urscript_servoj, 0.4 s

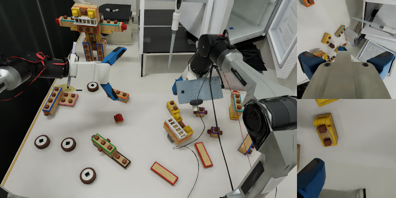R joints 11 98 -86 5 67 -41, 417 -190 123, 26 7 -96, -18 98 2, 39. L joints -4 97 -71 -66 56 118, 405 34 217, 39 -82 -43, 56 -16 81, 47. Camera -136 -16 705, 66 -5 -75, -3 -100 5
servoj([0.1836, 1.7148, -1.5055, 0.0815, 1.1644, -0.7124]) # right
rq_move(186) # right
servoj([-0.0641, 1.6873, -1.2310, -1.1606, 0.9740, 2.0525]) # left
rq_move(172) # left

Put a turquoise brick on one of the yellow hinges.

servoj([0.1073, 1.9164, -1.7172, 0.0460, 1.1775, -0.6075]) # right
rq_move(170) # left
